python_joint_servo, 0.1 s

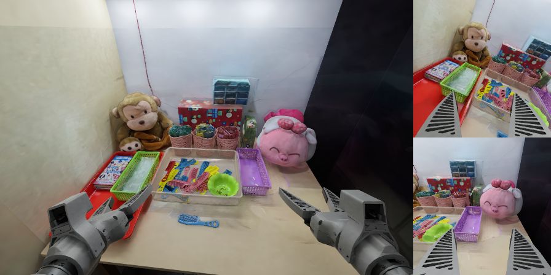R joints -143 5 8 -167 4 -24 8, 216 -256 205, 94 1 -35, 1 -100 0, 119. L joints 142 -18 -9 -168 -18 31 -11, 209 256 196, 93 0 -37, 13 -93 33, 119. Base. Camera -116 24 608, 84 1 -54, 1 -100 0
right.servo_j([-2.499, 0.084, 0.146, -2.914, 0.070, -0.422, 0.134])
right.gripper.move(0.119)
left.servo_j([2.481, -0.319, -0.155, -2.926, -0.308, 0.538, -0.200])
left.gripper.move(0.119)
base.move(0.000, 0.000, 0.000)

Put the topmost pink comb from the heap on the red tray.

base.move(0.009, -0.004, 0.001)
